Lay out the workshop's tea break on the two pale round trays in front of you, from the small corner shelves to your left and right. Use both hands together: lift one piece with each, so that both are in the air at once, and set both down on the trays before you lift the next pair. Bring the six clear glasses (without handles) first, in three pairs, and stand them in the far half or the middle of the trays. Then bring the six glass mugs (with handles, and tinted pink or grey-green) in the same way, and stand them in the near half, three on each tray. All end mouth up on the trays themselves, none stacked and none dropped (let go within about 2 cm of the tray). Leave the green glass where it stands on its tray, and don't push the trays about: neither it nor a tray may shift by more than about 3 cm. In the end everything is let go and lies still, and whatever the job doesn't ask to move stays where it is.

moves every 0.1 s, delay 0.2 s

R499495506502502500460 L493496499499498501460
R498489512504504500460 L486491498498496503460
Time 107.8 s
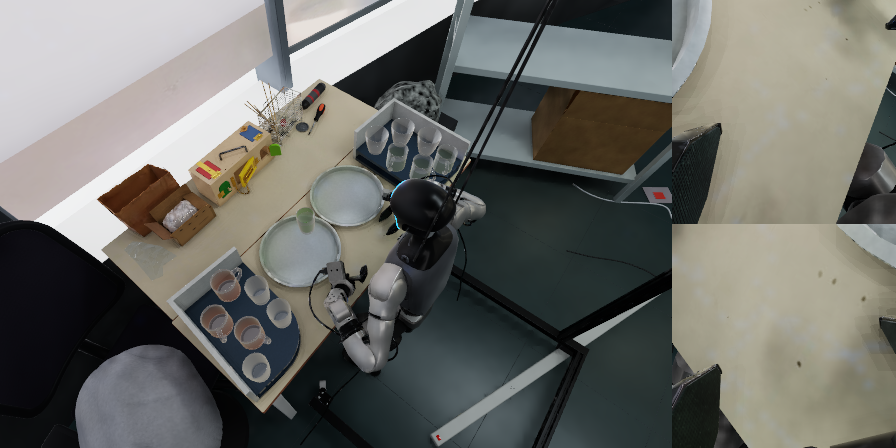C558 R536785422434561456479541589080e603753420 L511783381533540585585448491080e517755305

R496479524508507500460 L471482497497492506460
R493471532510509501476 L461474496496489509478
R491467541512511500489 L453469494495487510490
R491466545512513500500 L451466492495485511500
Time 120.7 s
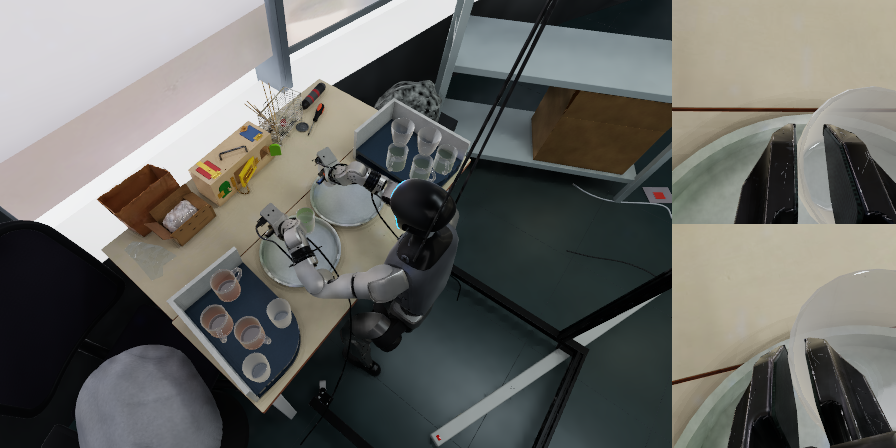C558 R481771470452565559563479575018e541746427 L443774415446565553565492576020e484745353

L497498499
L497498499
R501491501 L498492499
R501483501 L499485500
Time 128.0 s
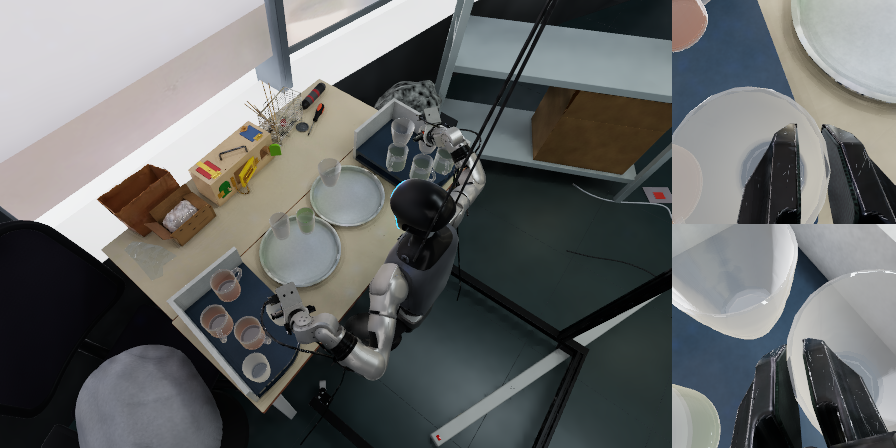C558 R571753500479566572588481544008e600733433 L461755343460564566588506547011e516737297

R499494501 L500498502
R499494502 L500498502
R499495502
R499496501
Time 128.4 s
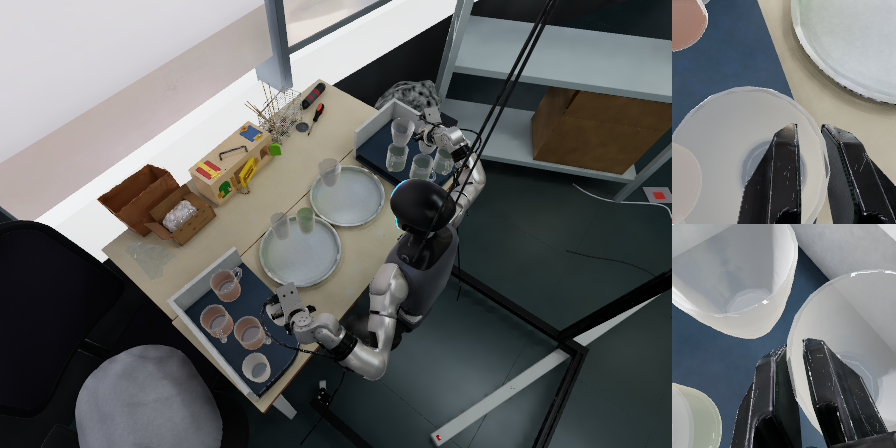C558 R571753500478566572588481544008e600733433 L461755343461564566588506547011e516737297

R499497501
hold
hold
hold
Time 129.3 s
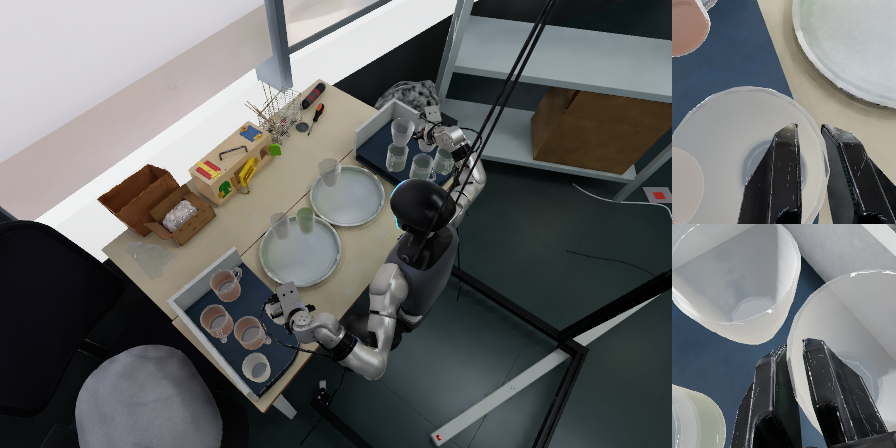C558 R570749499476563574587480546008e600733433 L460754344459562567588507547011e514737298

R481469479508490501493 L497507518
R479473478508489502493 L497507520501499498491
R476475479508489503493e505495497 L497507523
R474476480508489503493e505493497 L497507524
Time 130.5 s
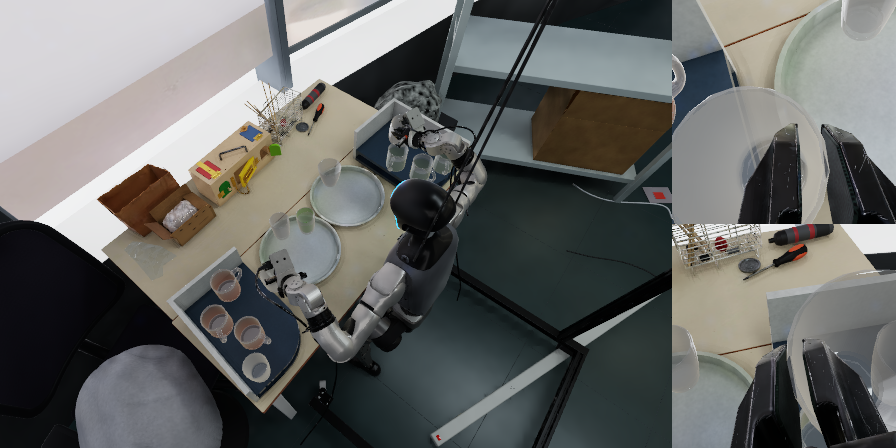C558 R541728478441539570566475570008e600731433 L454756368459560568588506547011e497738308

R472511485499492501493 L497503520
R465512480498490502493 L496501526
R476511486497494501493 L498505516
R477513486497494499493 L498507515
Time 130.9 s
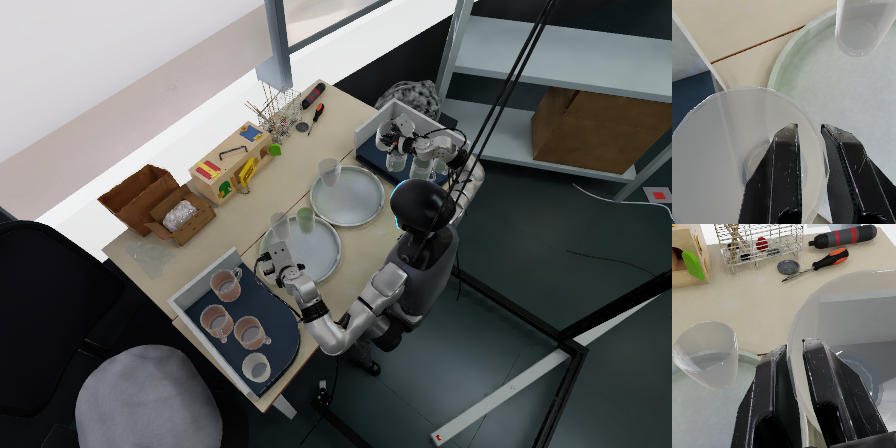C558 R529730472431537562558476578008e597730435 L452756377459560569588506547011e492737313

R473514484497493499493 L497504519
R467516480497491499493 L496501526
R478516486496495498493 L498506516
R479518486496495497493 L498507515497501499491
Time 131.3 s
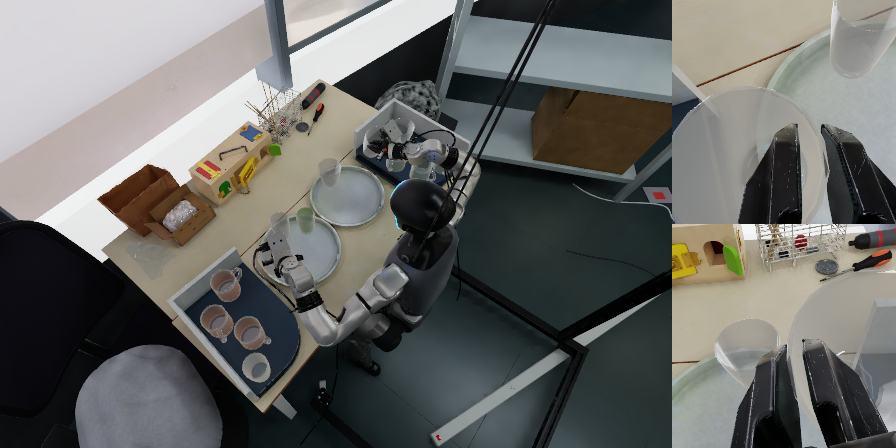C558 R519732466426537555550477583008e593729437 L450756384460560569588506547011e488737319

R474519483496495496493 L496505518497501500491
R467519479496493496493 L495502525
R479518486496495496493 L496504515
R481520488496497494493 L497505513
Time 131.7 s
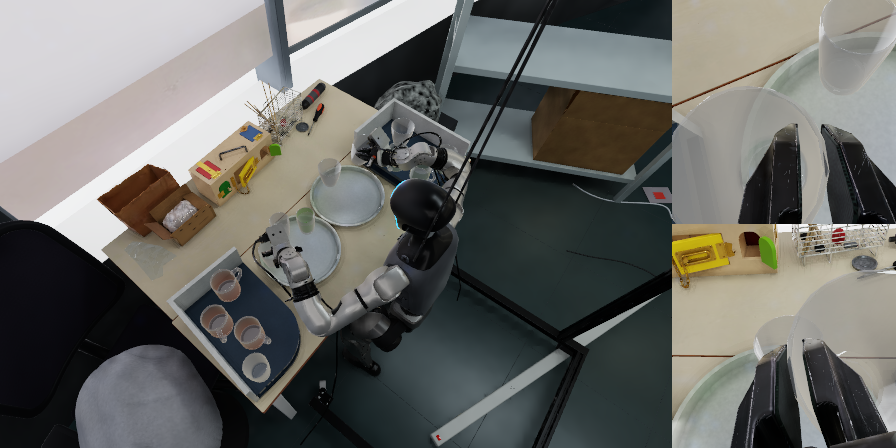C558 R509735459422540548543478588008e586730440 L450758391462562569589505545011e485738325

R475516485497497494493 L496504514498500501491
R466516478496494494493 L496502520
R479516486497496494493 L496502513
R480517488498498494493 L497503511498500501491
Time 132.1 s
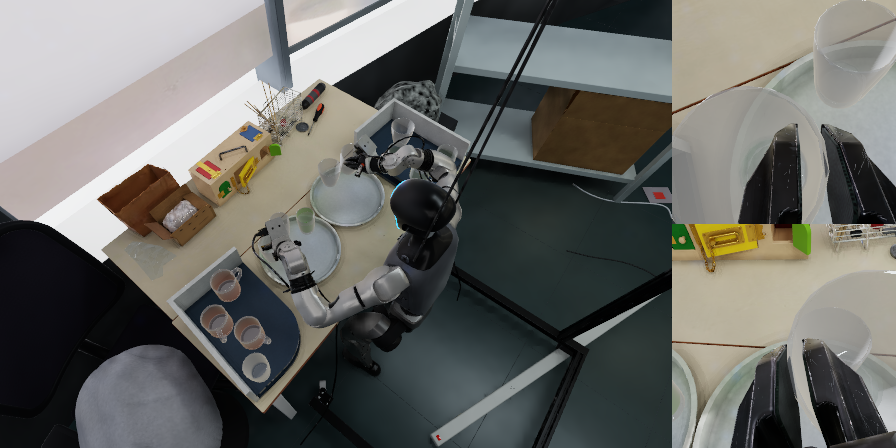C558 R500740453421545542537480591008e576733442 L449760396462563568589504546010e483739330

R475516486498498494493 L497503512
R466517480497497493493 L498504515
R478513489498499494493e470508494 L498502510
R479517493499500494493e471509492 L498501508
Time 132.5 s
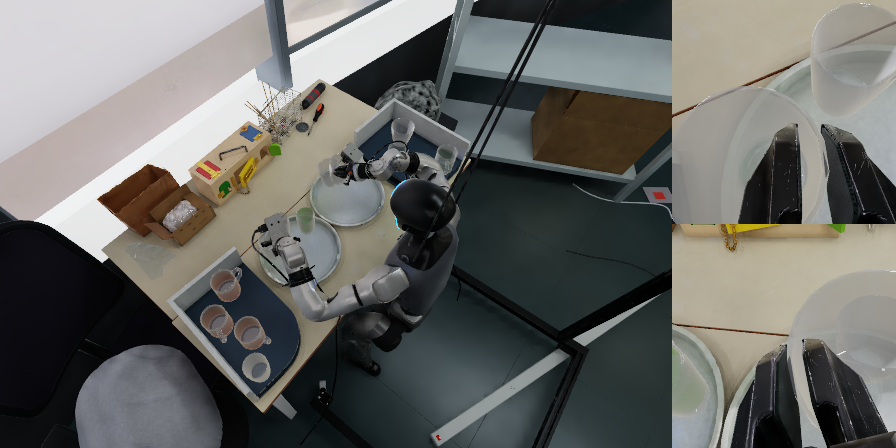C558 R491745448423552537532482593008e565735442 L448764399463565566589504546010e482740334

R475520493499500493493 L498502507
R468523491499500492493 L500505509
R472529494500500492493 L501511507
R478530498501501493493 L501513505
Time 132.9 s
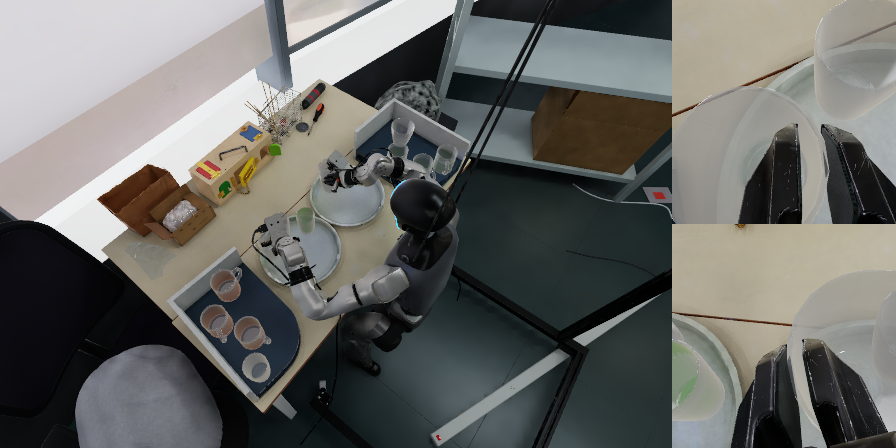C558 R484751445427559535531483593008e556737439 L447766400462565565588505547010e482741335

R483523499502501495493 L500510504
R488518497 L500504506501502502491
R493515497 L500501507501502502491
R495513496 L501501506
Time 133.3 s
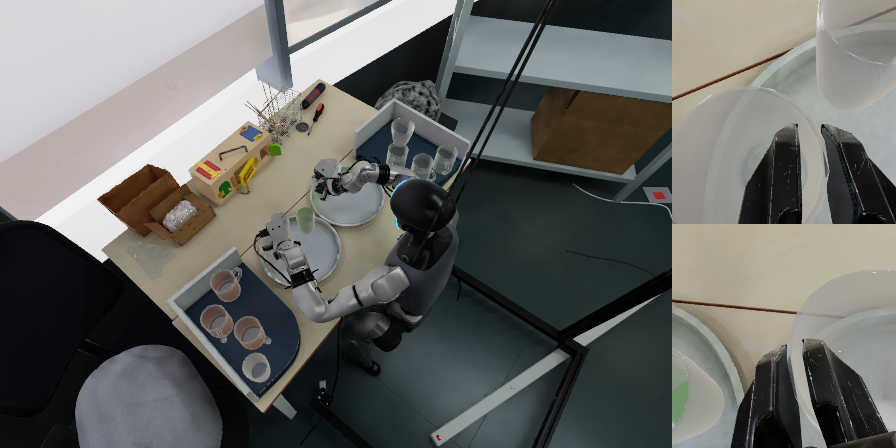C558 R477763445434566536532481593008e549739436 L447773400462566565588505547010e483744334

R495511494501497501493 L501501505
R494508493501497501493 L501500505
R495504493501497501493 L502499505
R495503494 L503501505
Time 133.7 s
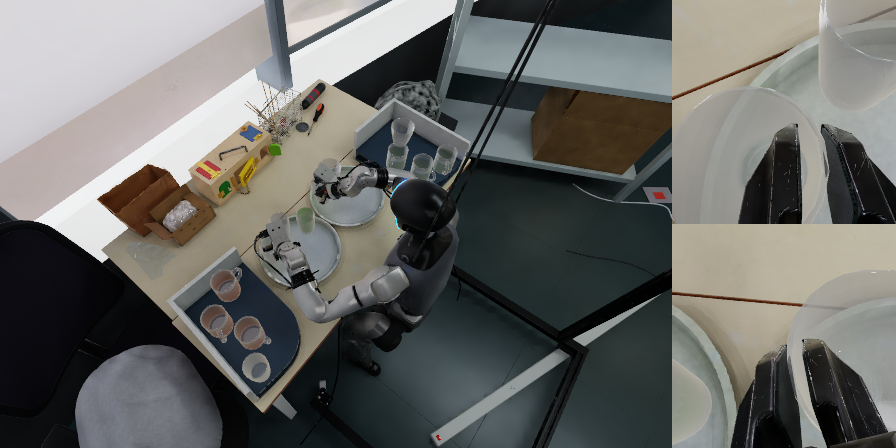C558 R477768446434566537532481593008e549741435 L447774400461565565588505547010e484745335

R495504493 L503502504
R495505494 L503503504
R495505493 L504504503
R494503493 L504504503
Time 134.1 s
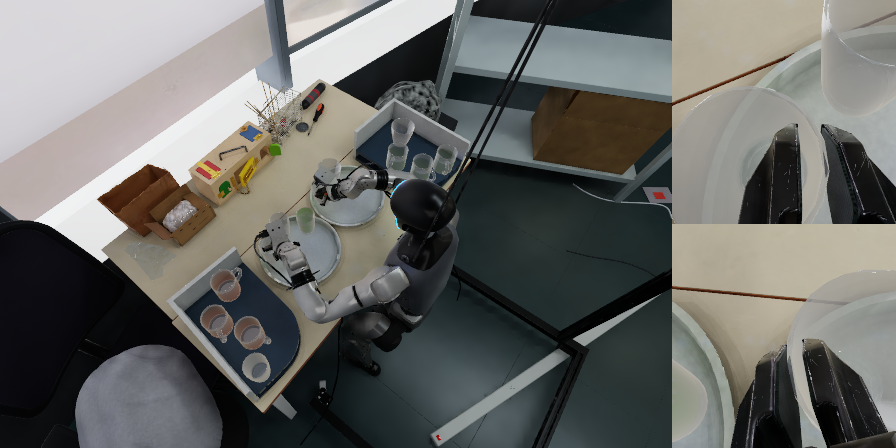C558 R478771446434566537532481593008e550743435 L446774400460564566588506547010e484745334

R494500493 L504504503
R495500492 L505504503
R496500492 L505504502
R496500492 L505504502
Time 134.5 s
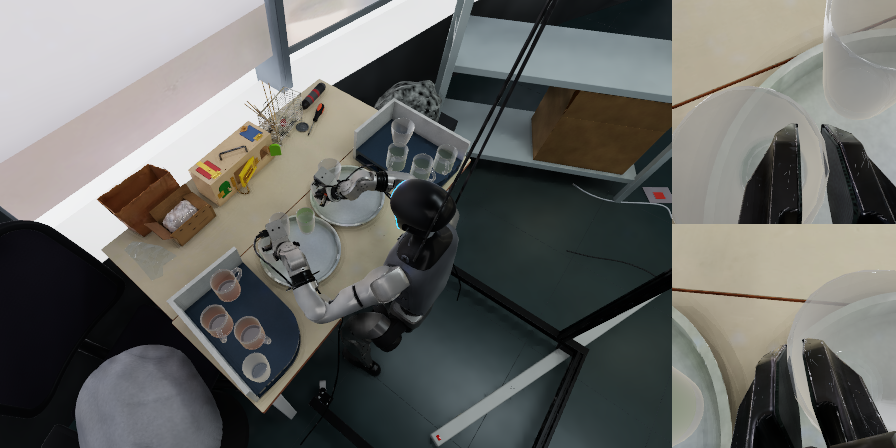C558 R477771446433565537533480592008e550743435 L446774401460563566588506548010e484745334

R496500492 L505504502
R497500493 L505504502
R498500495 L505504502
R499500496 L504504502
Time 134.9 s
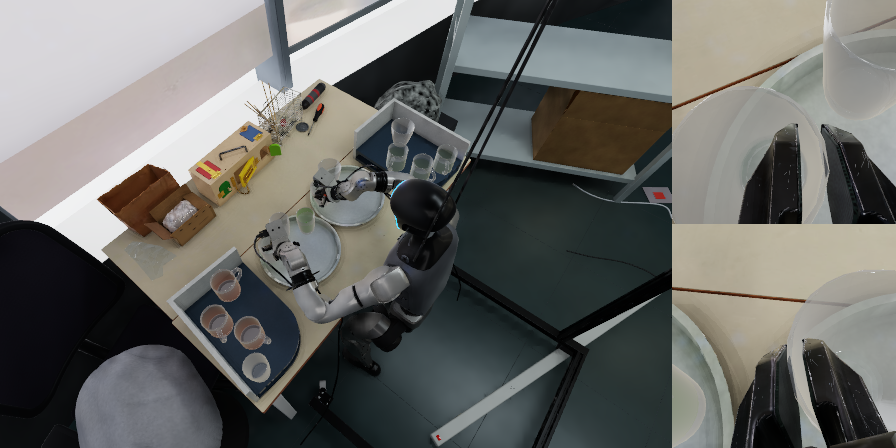C558 R477771446433564537532480593008e549743435 L446774401460563566588506547010e484745334

R499500498 L505504502
R499500498 L505504502
L504504502
L505504502
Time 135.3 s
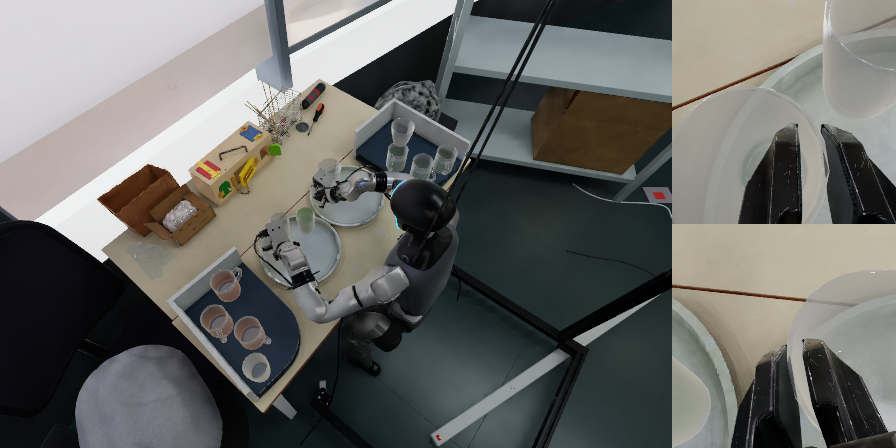C558 R476771445433565536531480593008e549743434 L446774401460563566588506547010e484745335

L504504501
L504504501
R501500501500500500514 L502504501499502499514
R501500501500500500512 L500504500499501499512
R501491502500501500508 L500495499498501499509
R502482503 L500483500
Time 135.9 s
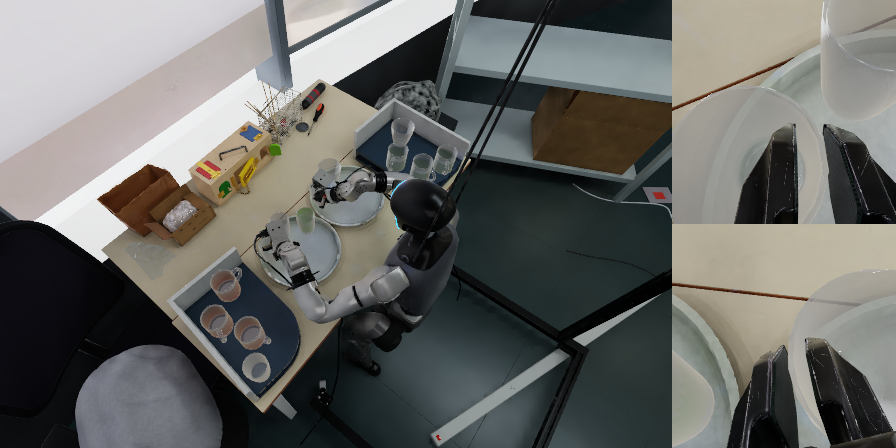C558 R476771444432565535530480593018e549743434 L446775401461564566588506547020e484745335

R502474503 L501473500
R503471503 L502468500501501501500
R512474513500504499500 L502469488504499501500
R520478522500506499500 L501473476506498501500
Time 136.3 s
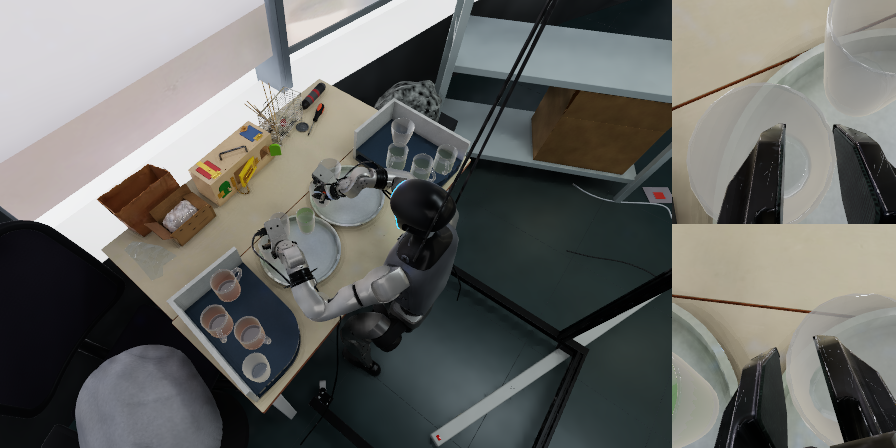C558 R476765445433564537531479593018e549740435 L446770400461565565588506546021e483743334

R526484528499508499500 L501477469507497502500
R527487528499509499500 L501477469508498502500
R527490527499509498500 L501476471509498503500
R528492528499509498500 L499477470509498503500
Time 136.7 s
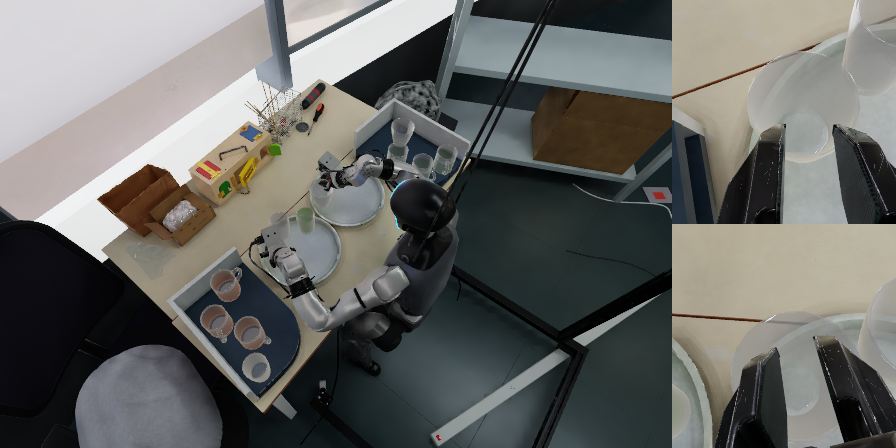C558 R483758453437565542537478590018e552736438 L445765389458564565586504551021e485740326

R529494529499510499500 L499478470508499503500
R529495529499510499500 L497477469508499504500
R529494528499510500500 L497476469507499505500
R530494529499511500500e515501503 L495476467505499505500
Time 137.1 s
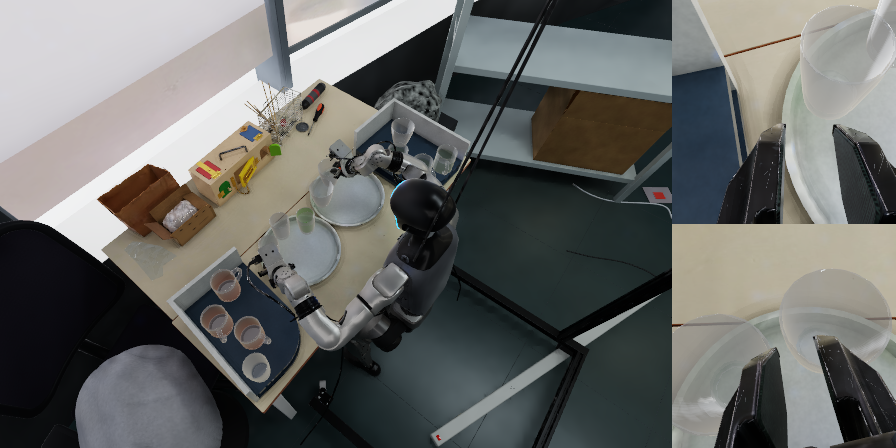C558 R494755465444566550548476584018e559734441 L446762373455560566583500556021e493737313

R531496529499511500500e515502502 L494476466504498506500
R531495530500512500500 L495479464503498505500
R533494533500513500500 L496482462502498505500
R533495531500512500500 L496482462501498505500
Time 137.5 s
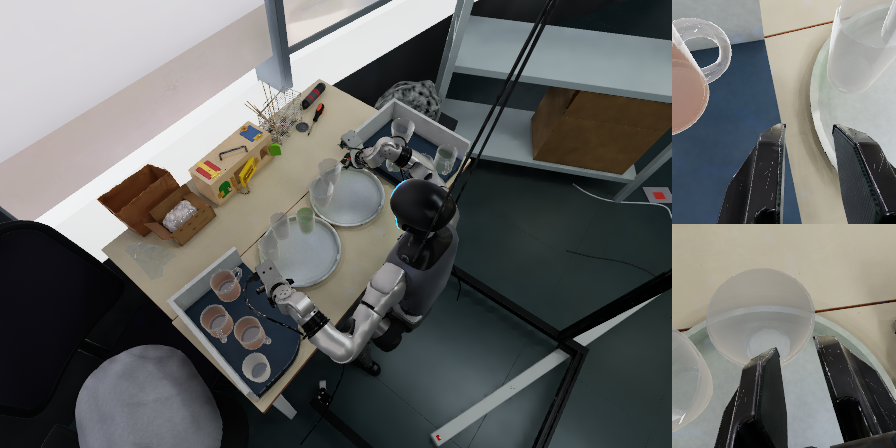C558 R504753474451567556558477578018e565734442 L445758360452557567581499558021e500736305

R534496531500513500500 L497484461501498504500
R534496530500513501500 L498486460500498503500
R534496530500513501500 L498487460499498503500
R535496530501513502500 L499488460499498503500
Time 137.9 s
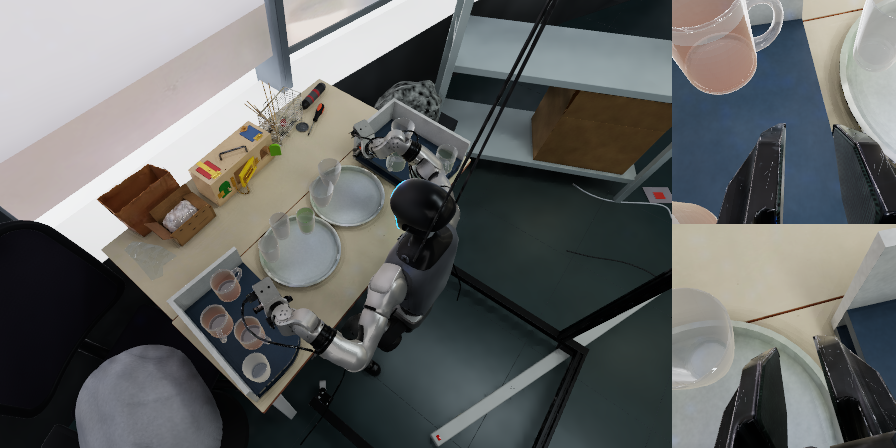C558 R515751484459566563568476569018e570732443 L445755345450556566580500560021e507736301

R536496530501514502500 L500490459499497503500
R536497530501514502500 L501491459498497502500
R536496530501514502500 L502492459498497502500
R538497530502514502500 L502494459498497501500
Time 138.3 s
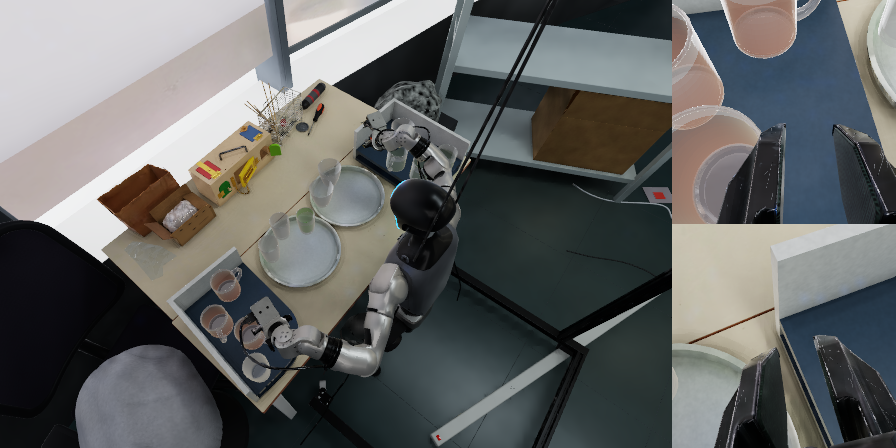C558 R526750494468565569578477558018e575730443 L446752331447556564578503563021e512734298

R537498528502514502500 L503496460498497501500
R526498519502510502500 L502497474
R522499517502509502500 L502498478
R523499516502508501500 L503499479498499500500
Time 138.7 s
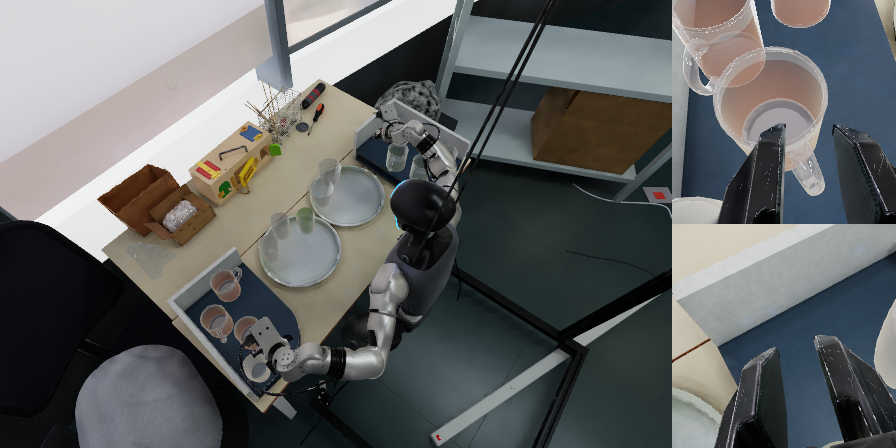C558 R536749502476563573586478547018e578729443 L447751318444557561575504566021e515733297

R524499517502509501500 L503500477498498500500
R522499514501508501500 L503500481
R519500512501507500500 L502500485499498500500
R517500510501506500500 L503500488
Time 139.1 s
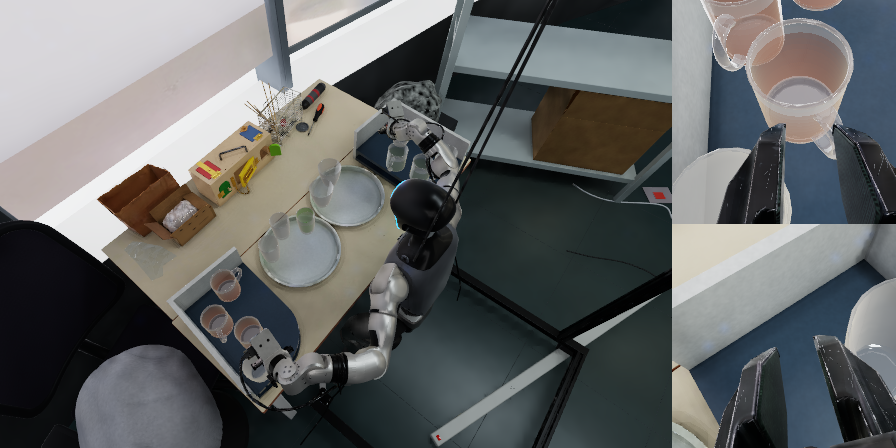C558 R541749506480562576589480540018e579728442 L447751312443557559575506566021e516732297

R516500509501505500500 L503500490
R515499508501504500500 L502501490
R515500508501505499500 L502501490499499499500
R515501507501505499500 L502501490
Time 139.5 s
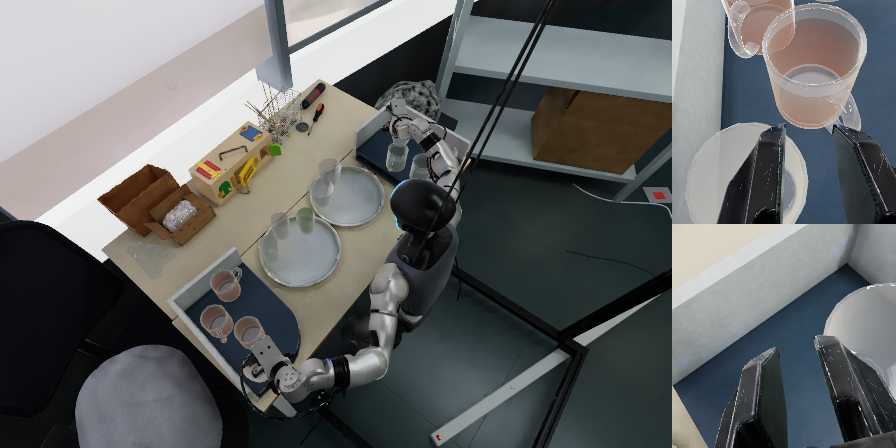C558 R544749508482561577591481537018e580728442 L448751308442557558574506567021e516732296

R513501507501504499500 L502500493
R510500505501503500500 L501500496
R510500504501503499500 L501500498
R508499503
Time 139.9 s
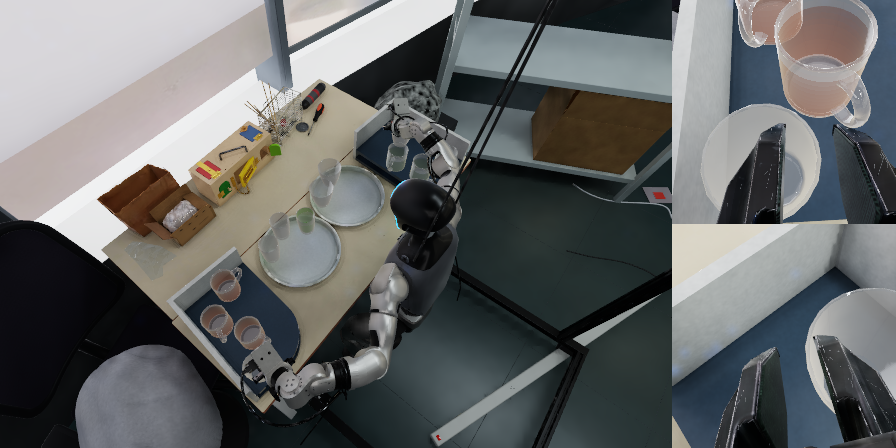C558 R546749510484561578592481534018e580728442 L448751305442557558573506568021e516732296

R507499502
R508499502
R507499502
R504499501
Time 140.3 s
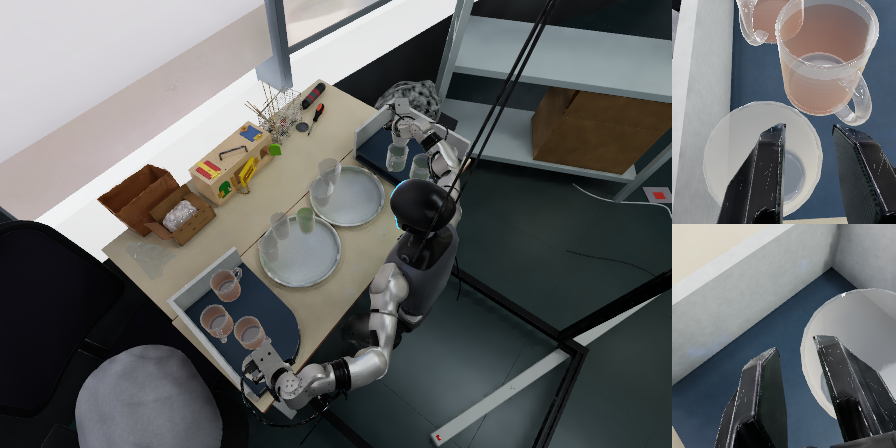C558 R547749510485560578592480533018e580728442 L448751305442558557573506568021e516731296

R502499501
hold
hold
R500508504498500500500 L498508503498500499500
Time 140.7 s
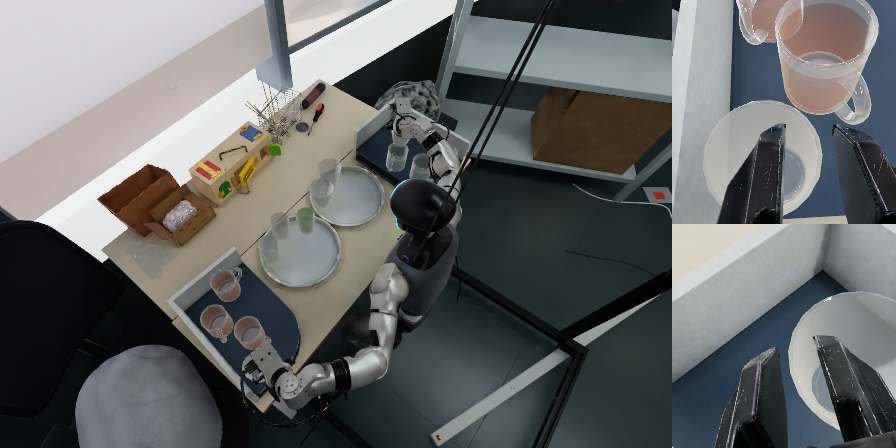C558 R548749511486560579592480532018e580728442 L449751305442558557573506568021e516731296

R499515507496501499500 L496516506496499497500
R500521508496502497500 L496524507496500496500
R501525506496501497500 L498526505496499496500
R502517504498501497500 L499518502498500498500
R501510503 L500512501
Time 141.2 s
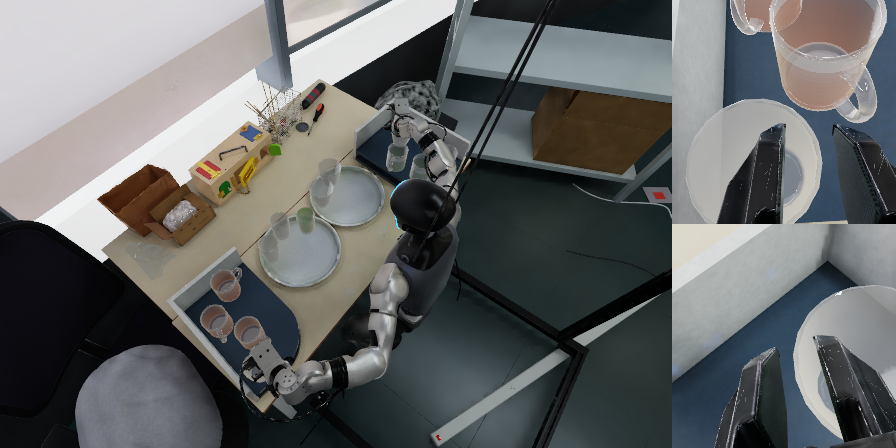C558 R548755513487564576593481532018e577729443 L447757307444562555573506568021e515732297

R499508501 L499510501
R499506500500499499482 L500507500500499500479
R499505500500499499482 L500505500500499500479
R499502500500499499493 L501503500500500499491
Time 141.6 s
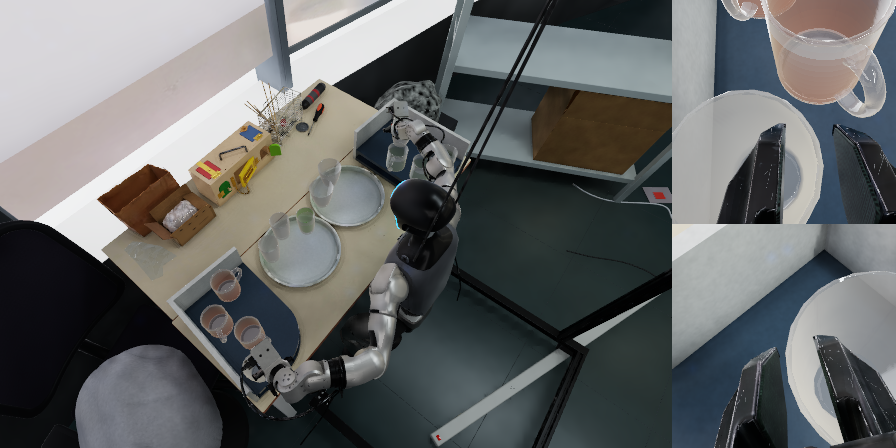C558 R548758513488564576593480532008e576730443 L447760307444563554573507568011e515734297

R500502500500500499493 L501503500500500499491
R500503500500500499493 L501503500501500499491
R500497499 L501498500
R500492499 L501493500
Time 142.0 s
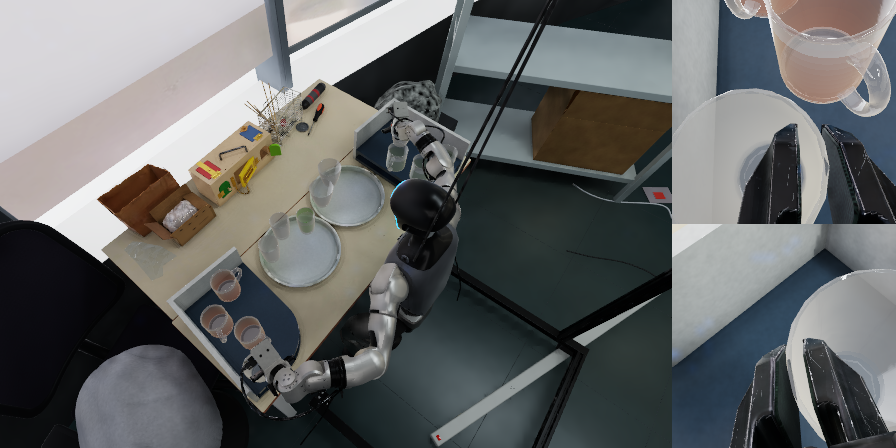C558 R548758514488564576593480532008e576729443 L447760307444563554573507568011e515734297

R499485499 L501485500
R500477501 L499477500
R502482502 L497480502
R505492501 L497488502
